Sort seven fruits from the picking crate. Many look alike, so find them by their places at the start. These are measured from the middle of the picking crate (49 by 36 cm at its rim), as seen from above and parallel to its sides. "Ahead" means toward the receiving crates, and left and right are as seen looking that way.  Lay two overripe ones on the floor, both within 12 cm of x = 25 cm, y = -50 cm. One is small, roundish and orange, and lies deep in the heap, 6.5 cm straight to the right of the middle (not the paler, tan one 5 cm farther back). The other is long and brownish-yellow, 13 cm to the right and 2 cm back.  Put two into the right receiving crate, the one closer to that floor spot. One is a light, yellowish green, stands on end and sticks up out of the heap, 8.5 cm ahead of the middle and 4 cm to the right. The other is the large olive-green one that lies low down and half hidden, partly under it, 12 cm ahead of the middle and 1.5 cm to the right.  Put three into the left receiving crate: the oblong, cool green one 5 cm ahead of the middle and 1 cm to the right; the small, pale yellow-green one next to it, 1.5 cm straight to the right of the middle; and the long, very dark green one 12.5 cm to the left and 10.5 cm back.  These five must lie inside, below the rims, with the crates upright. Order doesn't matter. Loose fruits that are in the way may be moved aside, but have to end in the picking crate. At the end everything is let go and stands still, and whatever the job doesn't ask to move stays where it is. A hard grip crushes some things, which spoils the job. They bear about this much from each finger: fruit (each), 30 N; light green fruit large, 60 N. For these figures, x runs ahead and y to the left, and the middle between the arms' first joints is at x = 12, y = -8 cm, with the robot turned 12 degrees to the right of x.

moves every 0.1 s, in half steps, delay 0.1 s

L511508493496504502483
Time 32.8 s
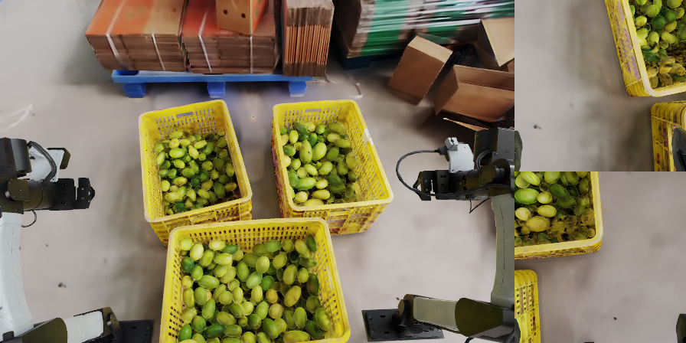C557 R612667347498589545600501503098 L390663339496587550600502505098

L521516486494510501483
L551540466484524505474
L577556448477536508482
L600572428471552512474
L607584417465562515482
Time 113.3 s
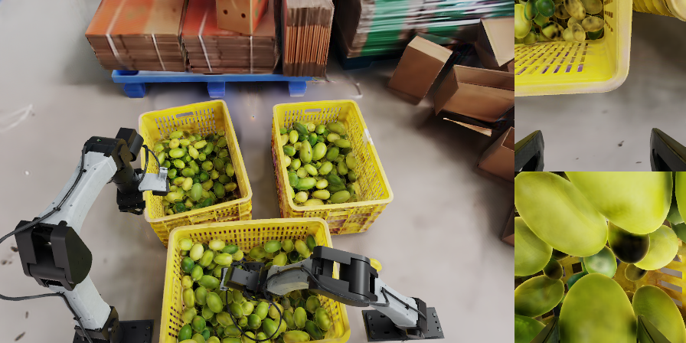C557 R494764320479590538510463592047 L415704355499600499521500402070

R540350501432554522490
R552354498432554520490
R557358495432556518490
R559362495432556518490
R558362497432556520490
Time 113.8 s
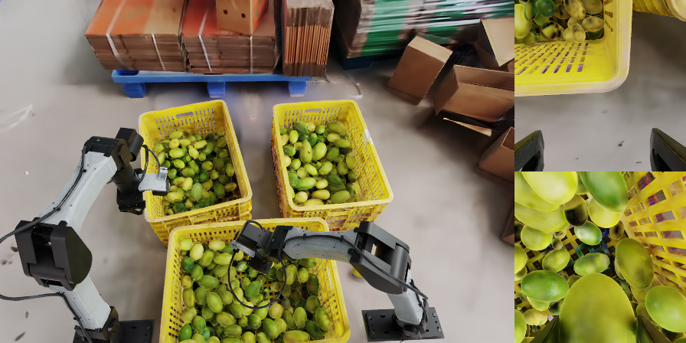C557 R502743326477597512542499591047 L415704355499600499521500402070

R556366501432556522490
R554368505432556522490
R549374508434554524490
R549378508434554526490
R549384512436554527490
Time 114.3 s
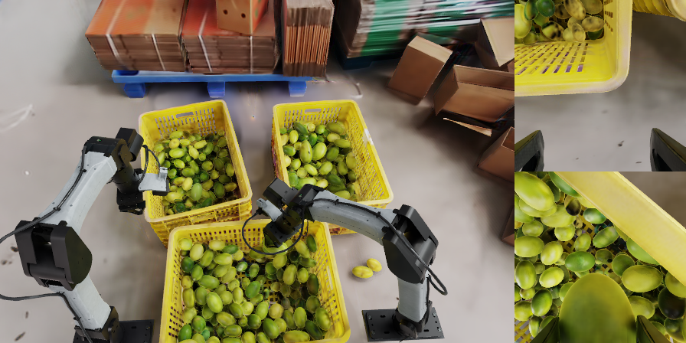C557 R514725334464592485570537561047 L415704355499600499521500402070

R549386516436556527490
R546394530438558525490
R547402540440560523490
R549418556442562519490
R553440565442564517490
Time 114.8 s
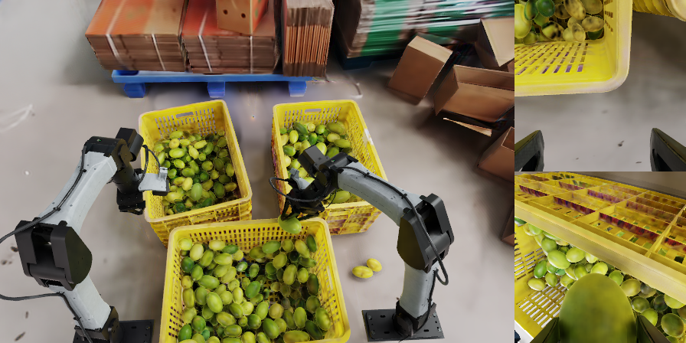C557 R525711347444579475579560512047 L415704355499600499521500402070

R559468579441566511490
R565486588441566507490
R568506596446566501490
R570520596450564496490
R571546584457556486490
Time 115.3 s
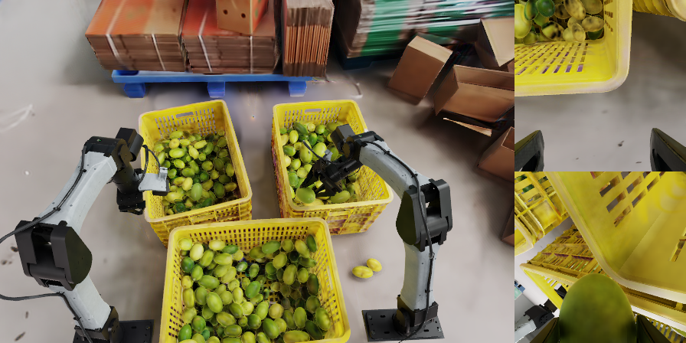C557 R541712371431570482570558459047 L415704355499600499521500402070

R572564574464548477490
R574590554477534462490
R579606543488520449490
R578618529504502434490
R576624527516488427490
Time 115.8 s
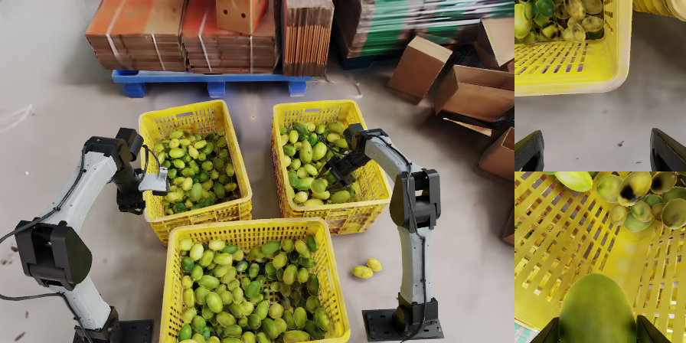C557 R557731386442580487566537434047 L415704355499600499521500402070

R567618518523478424490
R555612513527472422490
R534598501524472430490
R524584498523476438490
R518556502520482454490
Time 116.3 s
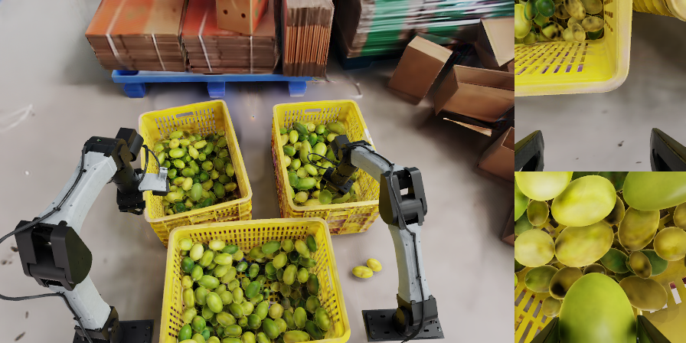C557 R566754388481598492583512446047 L415704355499600499521500402070

R517534508519488465490
R515512509514494477490
R512502505509496485490
R506496499505496488490
R505496492501496490490
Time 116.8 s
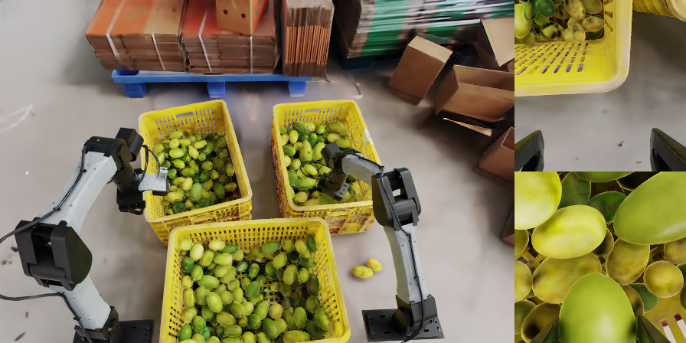C557 R568761390495600500587504451047 L415704355499600499521500402070

R503496488499496492490
R503496488499496492490
R501494488499498494490
R501494490
R501490494
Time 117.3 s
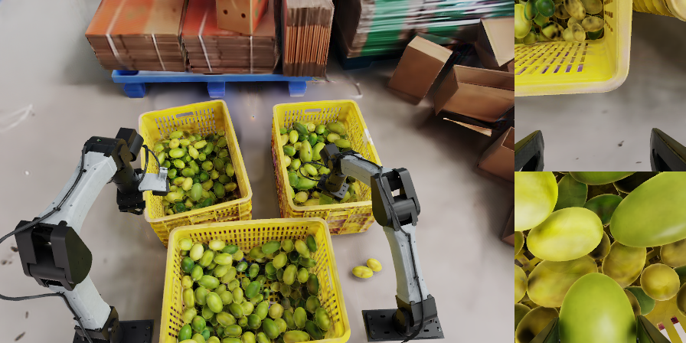C557 R569762389498600500588502452047 L415704355499600499521500402070

R502490498
R500488500
R500488502
R500488504
R498488504
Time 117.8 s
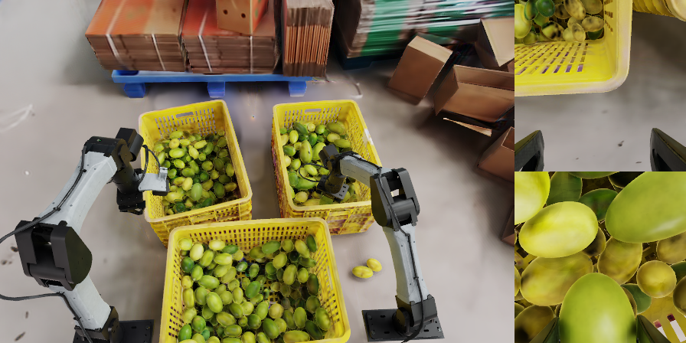C557 R569762388500600499588500452047 L415704355499600499521500402070

R498488504
R497488506
R498490504
R498494504
hold
hold
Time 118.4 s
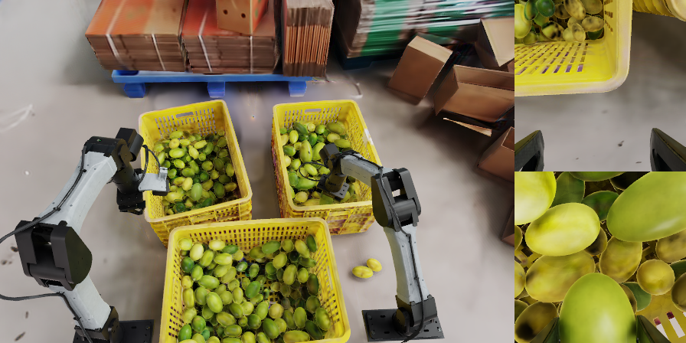C557 R569760388499600500588501452047 L415704355499600499521500402070

hold
R500508500
R500516500
R500528500
R500542500502500500490
R500548500
R500552500504500502490
R498546500
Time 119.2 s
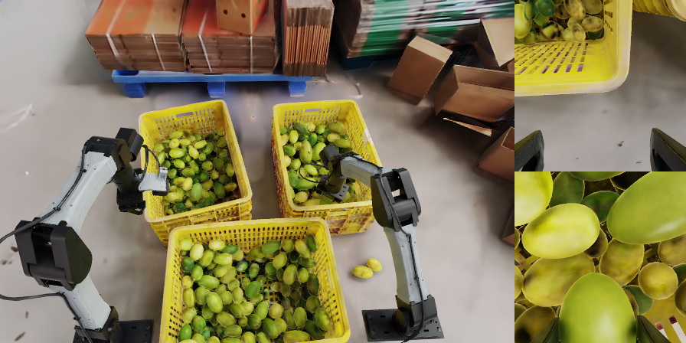C557 R569763388499600502588502452047 L415704355499600499521500402070

R500544500
R498534502
R498532502
R500532498498500500514
R500532496
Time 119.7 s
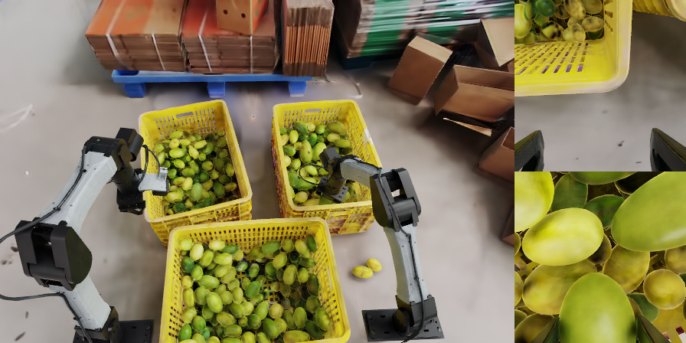C557 R569764389498600504588504452048 L415704355499600499521500402070

R501532494496500500505
R501532494
R501530494496500500504
R501528494496500500507
R501504494
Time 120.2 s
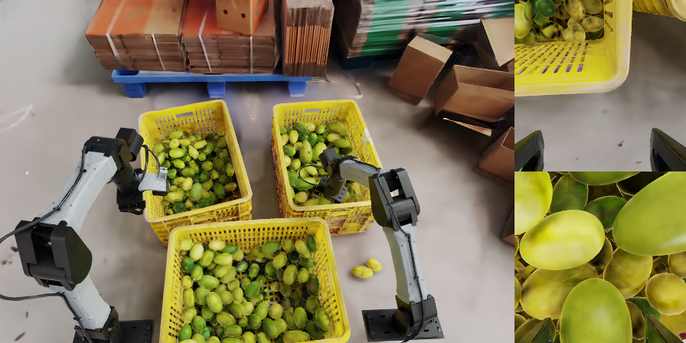C557 R569767389498600504588503452059 L415704355499600499521500402070

R500480498
R500448500
R500424498
R498418502496488502500
R497414506490474505500
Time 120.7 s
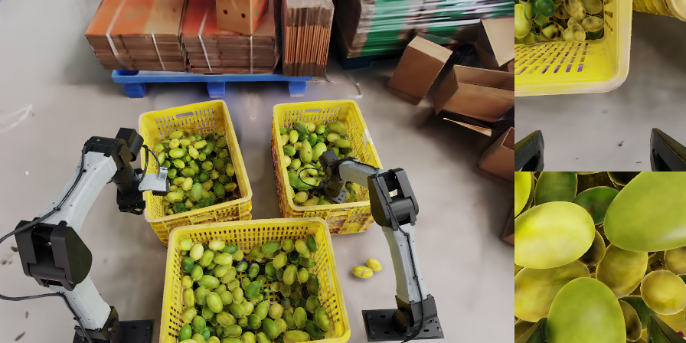C557 R569767387499600500588501452061 L415704355499600499521500402070

R497410508485466507500
R500414498481462508500
R506404478480480504510
R515394463480500500510
R517372463488516497515
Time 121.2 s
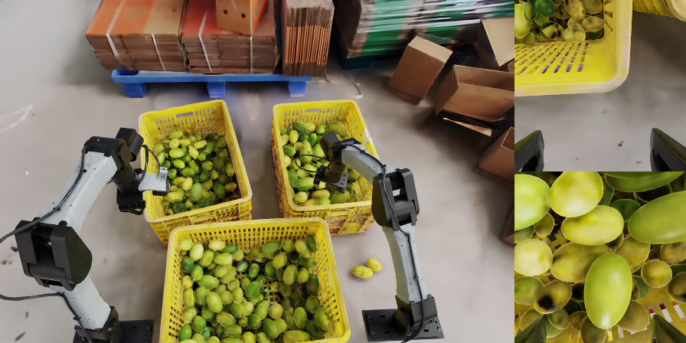C557 R566750392496600498594503466068 L415704355499600499521500402070

R514342475501524494510
R511328491512524497515
R510330499518522498510
R510368495514516497505
R511408489508512495500
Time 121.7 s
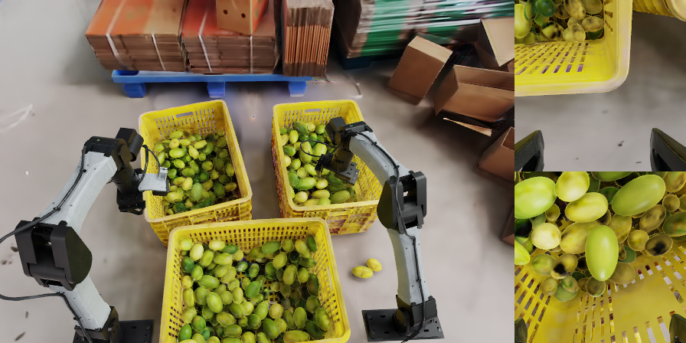C557 R567729390496600499589503455090 L415704355499600499521500402070

R511444487504506494500
R509456487502504496500
R507458493
R504458494506502499500
R504458496506500499500
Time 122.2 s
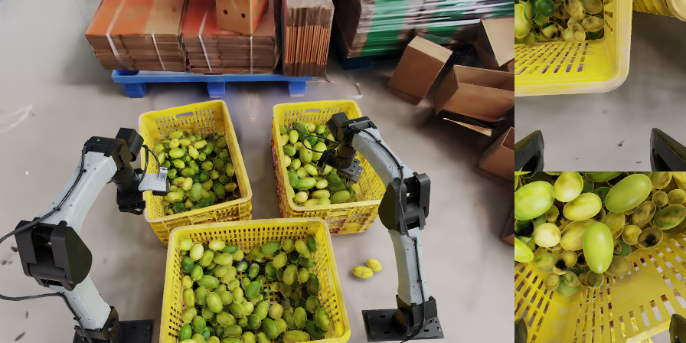C557 R568725389498600499588501452090 L415704355499600499521500402070

R504458496508500499500
R504460498508500499500
R502468500506500501500
R500486498
R500502500
